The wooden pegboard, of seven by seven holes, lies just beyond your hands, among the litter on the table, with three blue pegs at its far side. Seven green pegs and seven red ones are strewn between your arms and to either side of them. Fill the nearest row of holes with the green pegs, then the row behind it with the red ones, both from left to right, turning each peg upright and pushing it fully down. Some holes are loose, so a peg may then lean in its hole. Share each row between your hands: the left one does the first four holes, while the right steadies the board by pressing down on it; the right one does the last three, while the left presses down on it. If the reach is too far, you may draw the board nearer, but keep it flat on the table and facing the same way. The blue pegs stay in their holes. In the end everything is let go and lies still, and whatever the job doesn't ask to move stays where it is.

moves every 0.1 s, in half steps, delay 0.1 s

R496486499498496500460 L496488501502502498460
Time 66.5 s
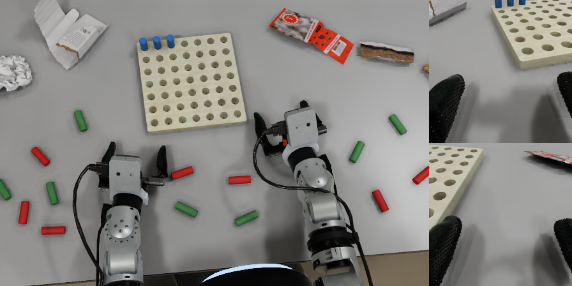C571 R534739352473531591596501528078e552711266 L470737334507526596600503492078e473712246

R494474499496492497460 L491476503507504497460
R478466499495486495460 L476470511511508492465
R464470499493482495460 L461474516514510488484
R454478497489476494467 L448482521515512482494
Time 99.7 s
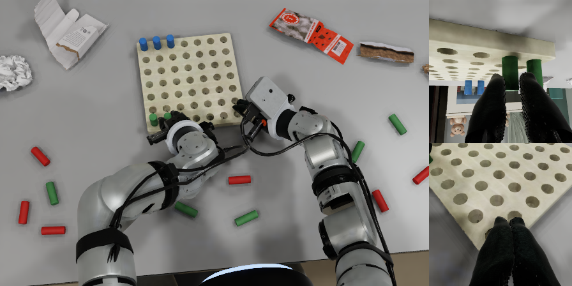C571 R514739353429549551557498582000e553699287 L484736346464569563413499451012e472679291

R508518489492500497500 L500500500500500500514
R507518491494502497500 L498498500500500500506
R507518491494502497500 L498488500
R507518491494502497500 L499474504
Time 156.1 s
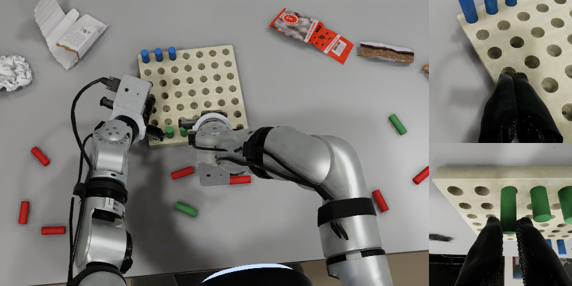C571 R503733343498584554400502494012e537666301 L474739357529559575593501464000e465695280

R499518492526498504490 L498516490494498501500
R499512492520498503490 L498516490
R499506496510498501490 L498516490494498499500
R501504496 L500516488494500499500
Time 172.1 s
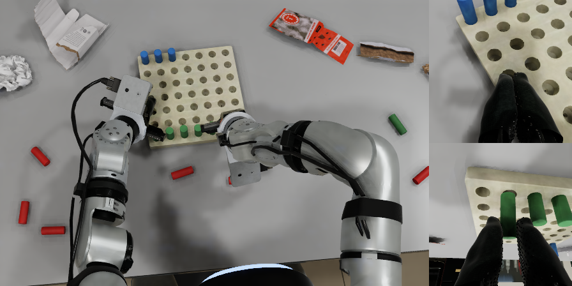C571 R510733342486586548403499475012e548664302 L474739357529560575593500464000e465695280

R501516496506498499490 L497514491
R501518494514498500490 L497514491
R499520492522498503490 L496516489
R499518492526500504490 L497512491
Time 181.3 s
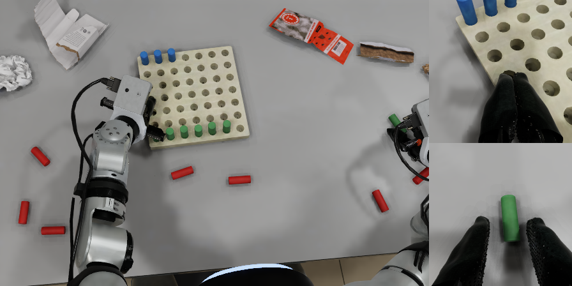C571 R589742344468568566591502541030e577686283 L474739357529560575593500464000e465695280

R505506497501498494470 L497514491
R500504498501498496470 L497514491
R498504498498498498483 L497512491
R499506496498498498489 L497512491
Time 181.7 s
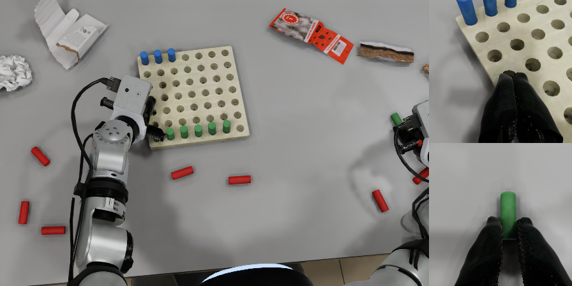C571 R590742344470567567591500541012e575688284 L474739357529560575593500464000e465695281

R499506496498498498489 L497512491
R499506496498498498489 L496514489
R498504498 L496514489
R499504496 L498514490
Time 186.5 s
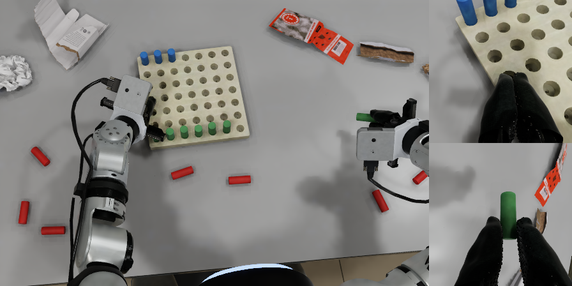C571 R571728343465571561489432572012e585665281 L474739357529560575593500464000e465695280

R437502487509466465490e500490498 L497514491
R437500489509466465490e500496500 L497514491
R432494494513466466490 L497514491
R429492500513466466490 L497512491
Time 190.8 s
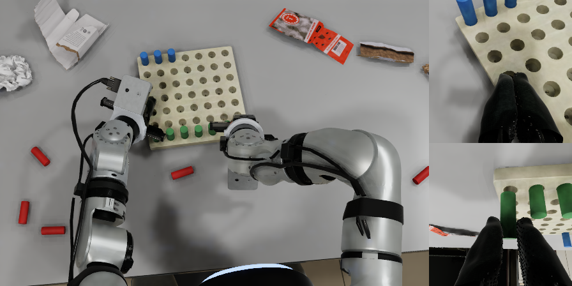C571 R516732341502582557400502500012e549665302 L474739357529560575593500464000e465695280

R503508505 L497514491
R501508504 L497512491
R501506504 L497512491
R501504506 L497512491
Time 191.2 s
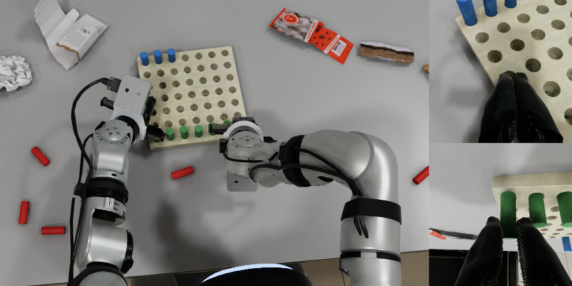C571 R516734341502582557400502500012e548666302 L474739357529560575593500464000e465695281

R503504507 L495514491
R501506504 L495514491
R502508502 L497514491
R502510500508500501490 L497512491
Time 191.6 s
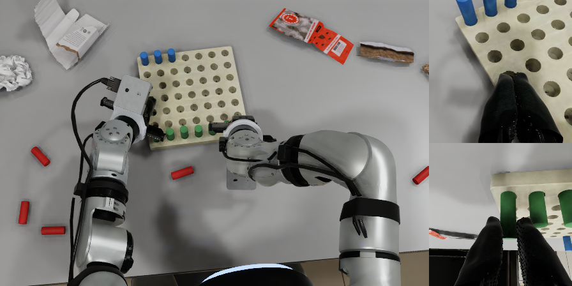C571 R516734342502581558400502500012e548667302 L474739357529560575593500464000e465695281

R501514496516500502490 L497512491
R501516494524500504490 L497512491
R499512496528500504490 L495514491
R498506498520500503490 L496514489
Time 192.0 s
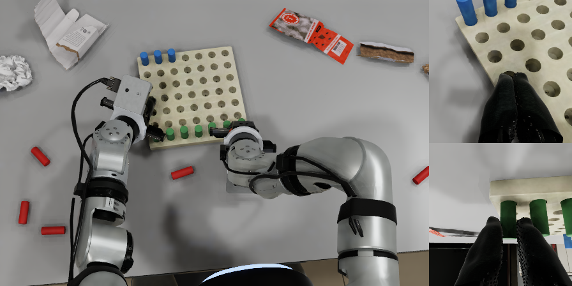C571 R516736342501575566400500501012e548670302 L474739357529560575593500464000e465695281

R500500500510500501490 L495514491
L497514491
L496514489
L497512491
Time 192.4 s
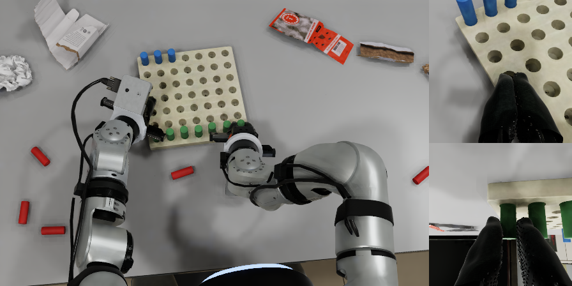C571 R516736342500571571400499501012e547673302 L474739357529560575593500464000e465695280

L497512491
L495514491
L495514491
R500500500500500500514 L495500491
R500500500500500500506 L497486491
R500492500 L497472491
R500482500 L498456498
R498468502 L494450501511502494500
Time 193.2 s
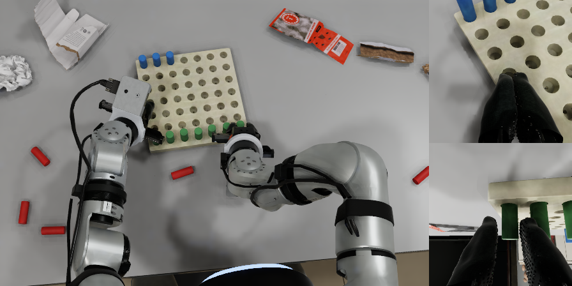C571 R516736342500571570400499501018e547672302 L474739354527564571593499465000e463696279

R495460503 L491446507522504489500
R496458501501498508500 L467454501537504481500
R498462500502496516500 L452460497546504476500
R499476506502494525500 L437466489546500475530
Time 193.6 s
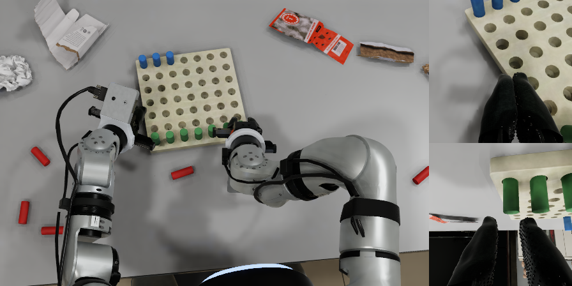C571 R517731342499571571400497501018e550668302 L469737351531558575593496464000e459698274

R496484516505490531500 L433464488542496474530
R497492520505490531500 L434470484536492477522
R497498520503490533483 L430470480530482478505
R493500521501490535483 L427472475525476479500
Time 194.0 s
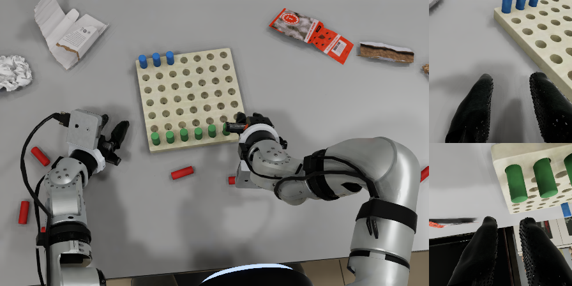C571 R518729344484569571402481497012e557668301 L458737346536540584593489466030e456702266

R495500521502492531494 L433470478521476483500
R495500521499490534500 L434464480516470486500
R495502519496488540500 L433466474508462489500
R499500522491488545500 L435466474503456492500
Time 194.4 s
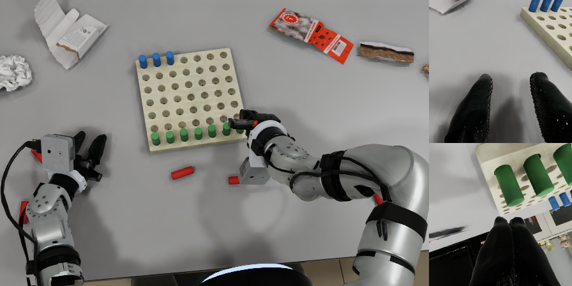C571 R517731346466565569408463490000e562671299 L448738338526533591596480480030e454704258

R495498519489488545500 L440462479501456494500
R493496517485486544500 L450460482498454498500
R494496515481486544500 L458464484496454499500
R498496514478488541500 L466466487493456503500
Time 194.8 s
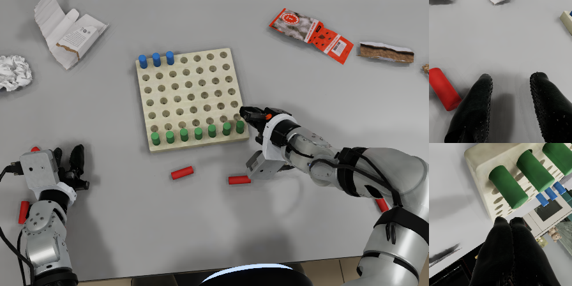C571 R517732348445559560421440486000e565674297 L439737332502539592597477508030e455706250

R498496514476490541500 L465468489493456505500
R495494509482492528500 L475472494497470504500
R497492508460522541500 L477474494497470506500
R499490508438546549500 L477476494495468509500
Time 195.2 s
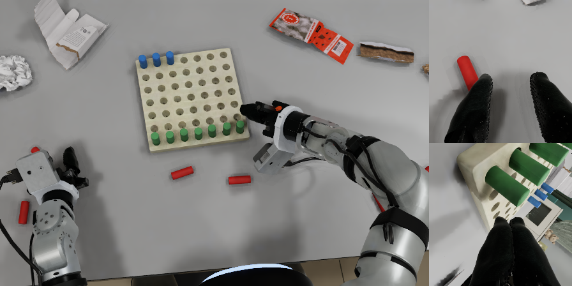C571 R517733349432555548434425492000e564677297 L435736329481546587593480531030e458708248

R493488507445544546500 L484476498497474508500
R495484509440550552500 L482474497497472510500
R495486507427560558500 L478474497494466511500
R497484510411572572500 L480476497490460515500
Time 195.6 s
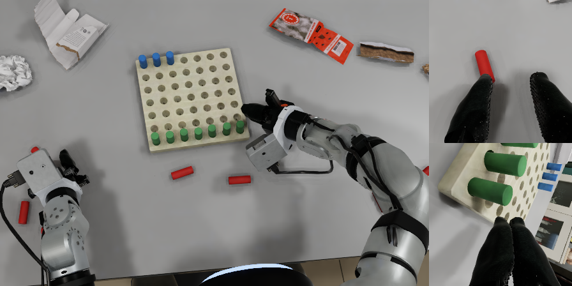C571 R517734348432555548458417536000e565679296 L433736327466551579587486547030e461709250

R496478514408576573500 L477476494487458518500
R492478511408576575500 L478480497491464517500
R494480513408576573500e510518487 L480482499494472515500
R493484509406574575500e506520489 L484486502499482510500
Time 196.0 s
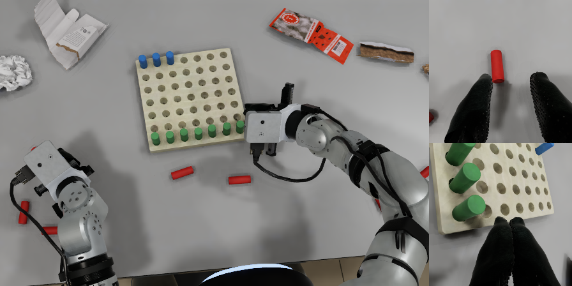C571 R518734349432556548514445582000e567682294 L431735326446554565576498565030e466710255

R494480511408574575500 L490486502503490507500
R489478508439548554500 L493484505505496505500
R487484504469524530500 L495480507508498503500
R490486502492506511500 L495482507508498503500
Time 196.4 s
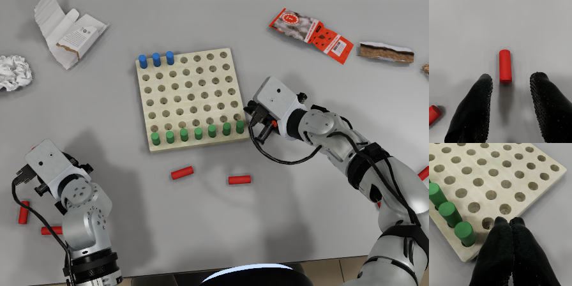C571 R519733350432555549556495583000e568684292 L430735325442555560572501569030e468710257

R491488503497504508500 L495482507508498503500
R491488503499502506500 L495484507508498503500
R493488505501502506500 L497488506
R495490503 L499492504
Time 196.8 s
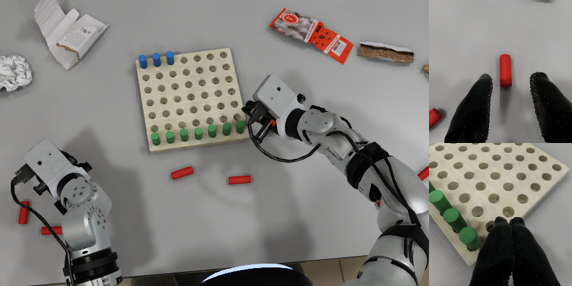C571 R518733350432555549557499582000e568684292 L429734326441553561572500570030e468710257

R495492503 L500496502
R498494502
R500496502
hold
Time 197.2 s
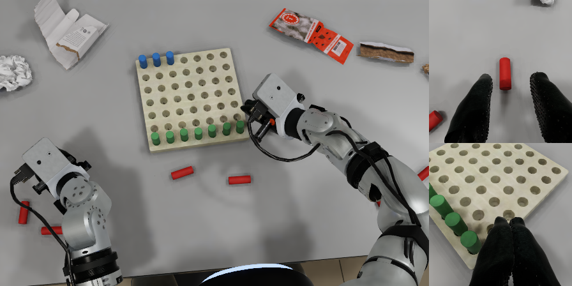C571 R518732350431553549558500582000e567685292 L429733326440552561572500570030e468710257

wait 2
R495508503 L495512503
R489516504 L489526506
R487524506 L485538506498502500500
R489528504 L485542506
R492530501 L489538504
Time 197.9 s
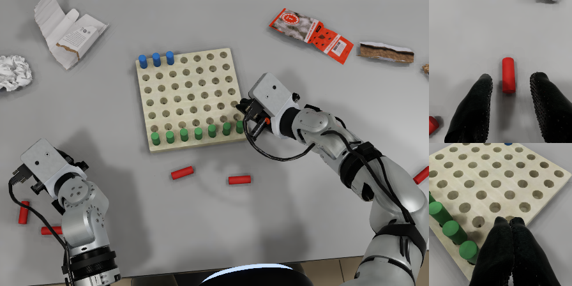C571 R515734351430552550558501581000e565686293 L427736327440552561571500570030e467710258

R496532499 L493534503
R500530498 L496524499
R501528496 L496518499
R505526493 L498512500500500500470
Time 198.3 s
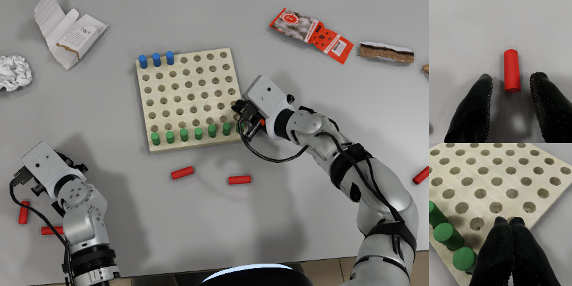C571 R514737352431552550559500581000e562688293 L426741327440552561572500570030e466709258

R505524491 L500510500500500500470
R506522489 L500506500500500500483
R503520490 L502506498498502500489
R502520488 L502504498498502500489
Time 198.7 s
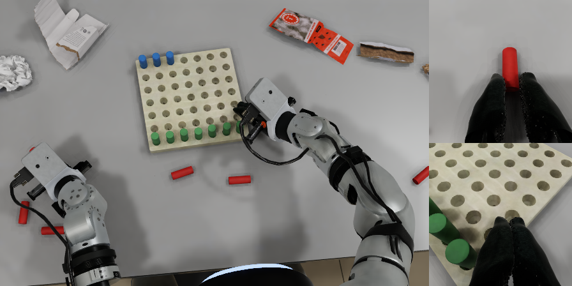C571 R515739352431552550559500581000e561689293 L425742328440551561572500570012e466709259

R501518490 L502502498498500500489
R502518488 L500490498
R501518490497498495500 L500476498
R502518488497498495500 L502478498
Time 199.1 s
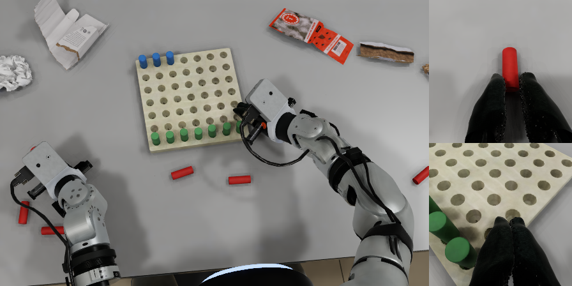C571 R514739352430551551559500581000e561690292 L426741328441551562572501569012e466709259

R504518488497498495500 L502478498
R504518488497498495500 L498480498
R502518488495498495500 L499480496
R503516490495498495500 L498482498
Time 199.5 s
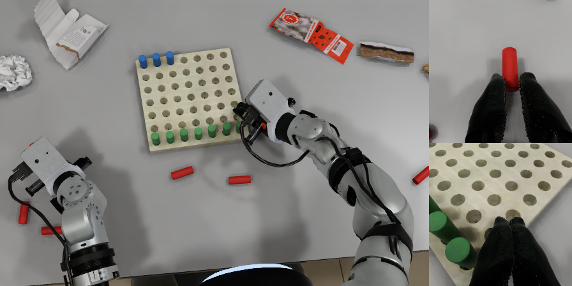C571 R514739352430550551559499581000e561690292 L426737328441551562573501569012e466709259

R503516490495498495500 L500480498
R501514492 L498482498
R501512492 L498480500
R499512492 L498486500
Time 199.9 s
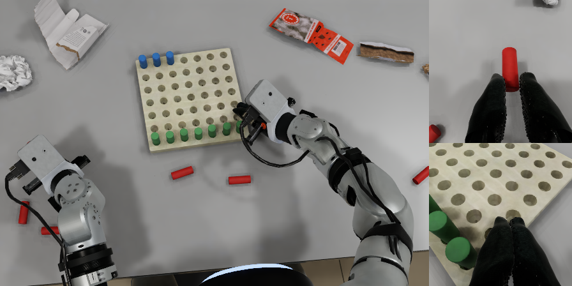C571 R514739352430550551558499581000e561690292 L426734328441552562573501569012e466709259

R499512490 L500492500
R501512492 L500496500
R499512492
R501512492
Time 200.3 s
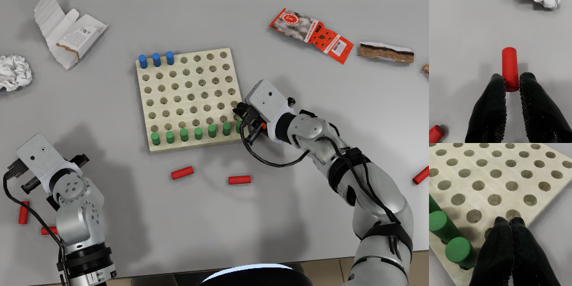C571 R514739352430550551558499581000e561690292 L426733328441552562572501569012e466709259

R499512492
R501512492
R501512492
R499512492
R501512492
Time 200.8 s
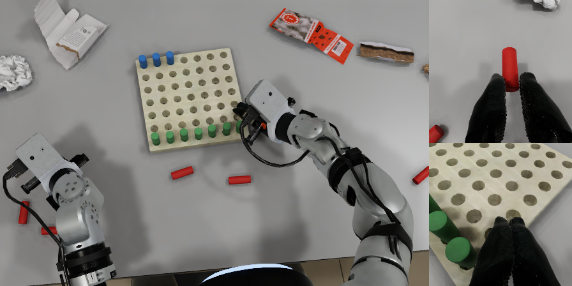C571 R514739352430550551558499581000e561690292 L426733328441552562572501569012e465709259

R501512492 L500500500472524528490
R499512492 L500500500443548556490
R501512492 L502502500422566577490
R501512492 L510510499417570581490
R501512492 L507512495415568582490
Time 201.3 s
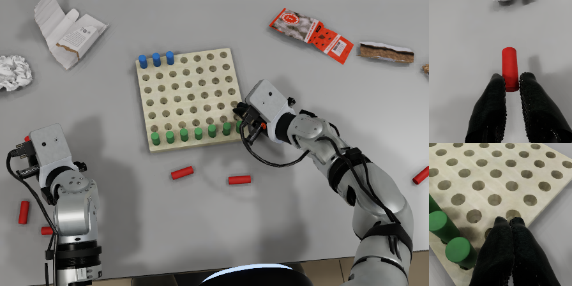C571 R514739352430550551558499581000e561690292 L426731329441551563581543541012e457705260

R503512492 L503516490415568582490
R501512492 L502516488415566582490
R501512492 L498516486415566584490
R501512492 L496516487414566586490
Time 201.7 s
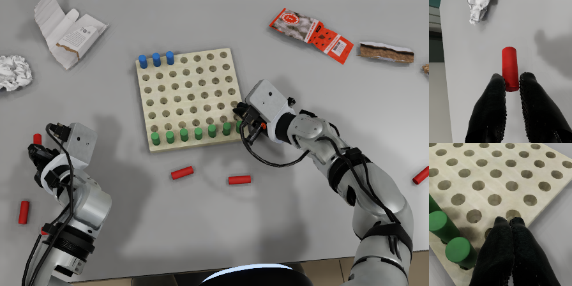C571 R514739352430550551558499581000e561690292 L427730330443553563553582479012e447695264

R501512492 L490516484416566589490
R501512492 L495508491436554563490
R501512492 L498498498454544536490
R501512492 L515488510467538517490
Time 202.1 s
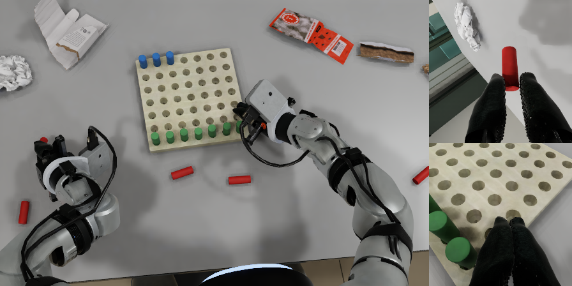C571 R514739352430550551558499581000e561690292 L429731330444555562500575434012e444683272

R501512492 L527484520472540512490
R501512492 L537484524472540512490
R503512492 L537482522474538512490
R503512492 L543484521476538513490
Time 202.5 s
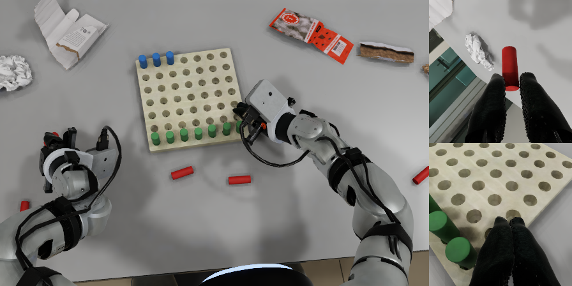C571 R514739352430550551558499581000e561690292 L434728333455563564478561424012e442674275

R501512492 L546486519476540515490
R501512492 L548486519478540515490
R501512492 L550484520478540515490
R501512492 L556486520478540515490
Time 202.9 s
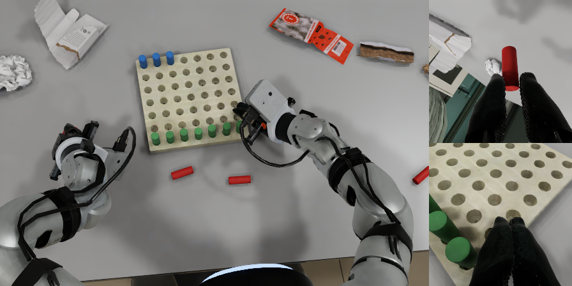C571 R514739352430550551558499581000e561690292 L443726336466570563456547424012e443667278

R501512492 L562486521479540517490
R501512492 L564486522479540517490
R501512492 L566484522482540515490
R501512492 L568486520482540515490
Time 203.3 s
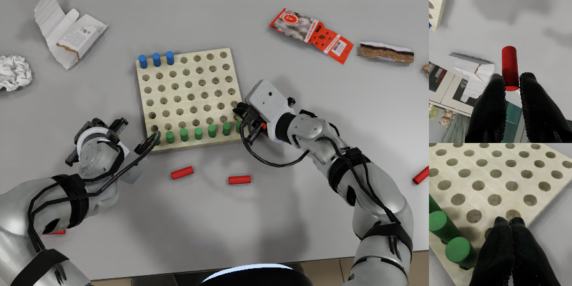C571 R514739352430550551558499581000e561690292 L455725337476577559434532432012e447662282

R501512492 L567486522482540515490
R501512492 L564490522482540515490
R503512492 L557490523482538515490
R501512492 L547494521484538516490
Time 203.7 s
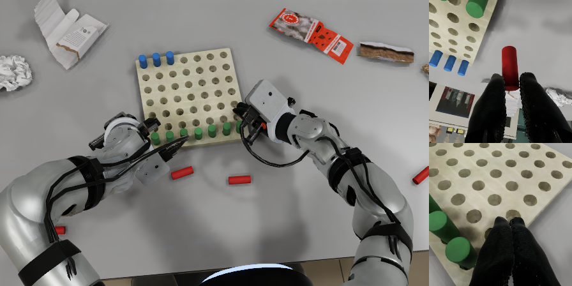C571 R514739352430550551558499581000e561690292 L468725339484583553416517448012e452658286

R501512492 L539496520484538516490
R501512492 L530500519482538513490
R503512492 L525502520482538512490
R501512492 L511496520491524509490
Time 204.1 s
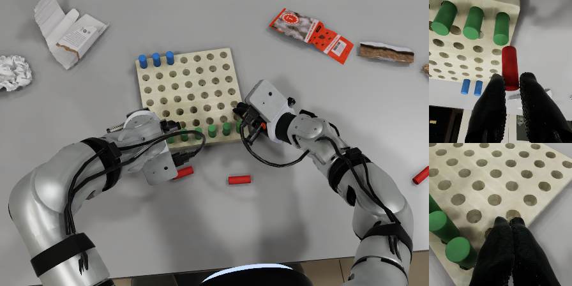C571 R514739352430550551558499581000e561690292 L476726339489589544405504468012e458657289

R501512492 L506500517495518507490
R501512492 L504506513495516505490
R503512492 L506506511495512503490
R501512492 L501510506496506501490
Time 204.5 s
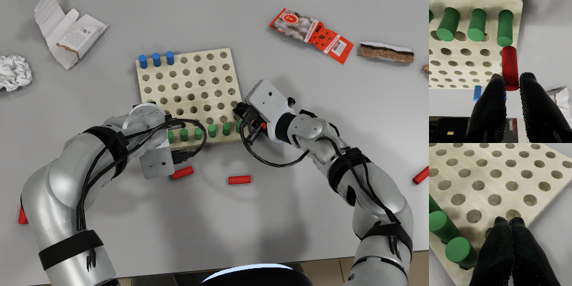C571 R514739352430550551558499581000e561690292 L477727341491590542402499480012e461657291

R501512492 L502516502
R503512492 L500516502
R501512492 L502520498
R501512492 L503522494
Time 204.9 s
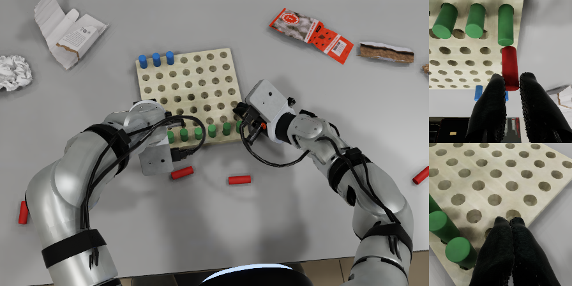C571 R514739352430550551558499581000e561690292 L477727342491590542402499481012e462658291

R503512492 L501522494
R501512492 L498500516506498499490
R501512492 L500494516506498499490
R501512492 L498492516506498501490
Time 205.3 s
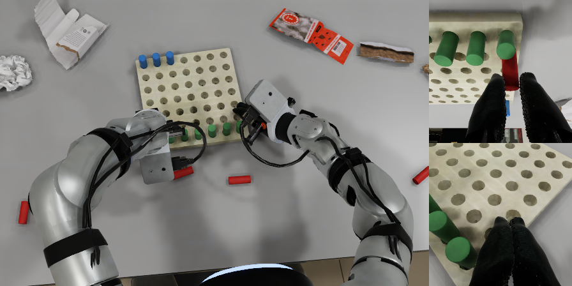C571 R514739352430550551558499581000e561690292 L477732339492592538402499482012e462660291

R501512492 L498492516506498501490
R501512492 L498492516506498501490
R501512492 L498490516506498501490
R501512492 L498490514
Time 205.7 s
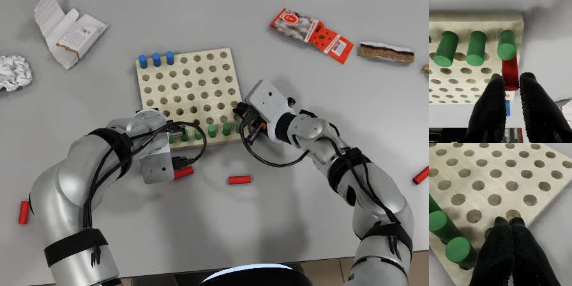C571 R514739352430550551558499581000e561690292 L477732340492592539402499482012e462660291

R503512492 L501492510
R501512492 L501494506
R501512492 L499498504
R503512492 L500498502
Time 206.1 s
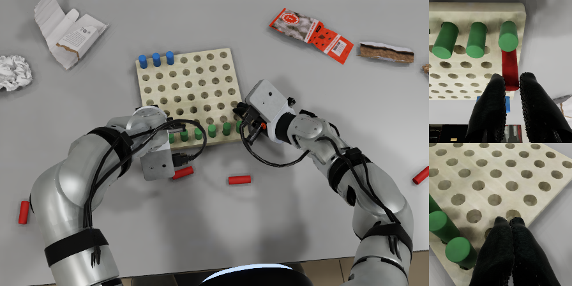C571 R514739352430550551558499581000e561690292 L477731341492591540402499482012e462661291

R501512492
R501512492
R501512492
R501512492 L500504502
R501512492 L500508502
R503512492 L498512502
R501512492 L498514500
R501512492 L498512500
R501512492 L498510500
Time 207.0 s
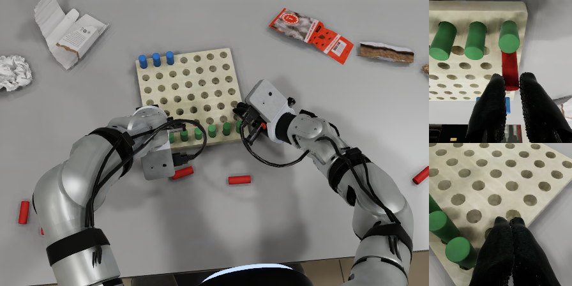C571 R514739352430550551558499581000e561690292 L477732342491591541402499481012e463662292

R501512492 L496510499
R503512492 L496510501
R503512492 L496508501
R501512492 L496510501
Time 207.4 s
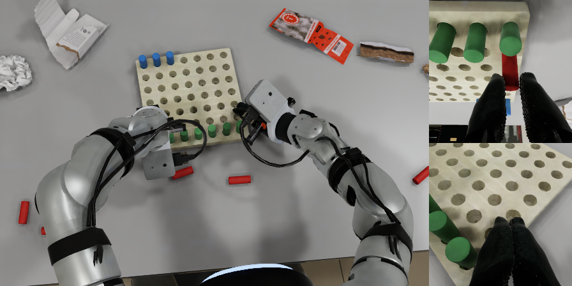C571 R514739352430550551558499581000e561690292 L477733342492591541402499481012e463663292

R501512492 L496512497506500503490
R501512492 L496514497512500504490
R501512492 L499518492518500505490
R501512492 L499518492519500505490
